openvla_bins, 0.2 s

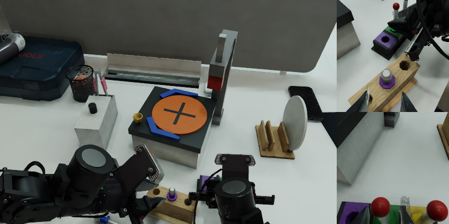R 133 160 614, 5 -26 96, 100 4 -4, 27. L -24 166 537, 73 15 66, 45 63 -64, 31. Camera 606, 0 -72 -70

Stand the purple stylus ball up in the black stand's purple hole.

127 131 120 128 128 128 81 136 130 135 128 128 129 94
